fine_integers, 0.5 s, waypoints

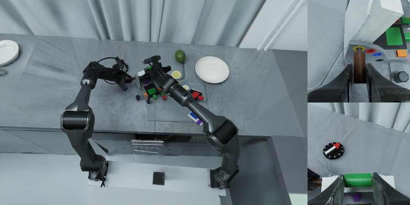R 433 79 178, 74 42 -52, 50 -87 0, 32. L 422 180 100, 34 -61 -72, -87 -49 1, 13. Camera -115 28 873, 47 2 -88, 6 -100 1
43310,7862,17822,-24576,-6531,-13783,3182,42174,17957,9972,22445,-13110,9082,1336

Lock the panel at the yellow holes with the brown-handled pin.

43301,8024,17793,-24610,-6537,-13719,0,42747,17047,9944,22420,-13137,9150,0
